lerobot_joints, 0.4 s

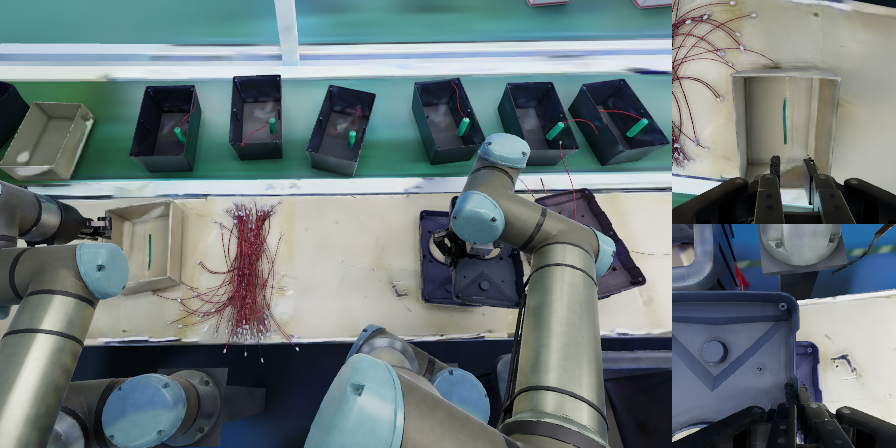R joints 59 -105 128 -98 -97 -22, 290 -333 153, -29 3 -96, 13 99 0, 4. L joints 93 -119 132 -118 -89 -4, 332 432 227, 26 4 -97, -14 99 0, 22. Camera 21 -46 929, 43 -2 -90, -2 -100 2
{"right_j1.pos": 59.0, "right_j2.pos": -105.2, "right_j3.pos": 127.6, "right_j4.pos": -97.7, "right_j5.pos": -97.4, "right_j6.pos": -22.0, "right_grip.pos": 5, "left_j1.pos": 93.4, "left_j2.pos": -119.3, "left_j3.pos": 131.9, "left_j4.pos": -118.2, "left_j5.pos": -89.2, "left_j6.pos": -4.0, "left_grip.pos": 25}

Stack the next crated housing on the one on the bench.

{"right_j1.pos": 62.1, "right_j2.pos": -99.9, "right_j3.pos": 132.6, "right_j4.pos": -107.9, "right_j5.pos": -97.1, "right_j6.pos": -21.0, "right_grip.pos": 0, "left_j1.pos": 93.4, "left_j2.pos": -119.3, "left_j3.pos": 131.9, "left_j4.pos": -118.2, "left_j5.pos": -89.2, "left_j6.pos": -4.0, "left_grip.pos": 25}
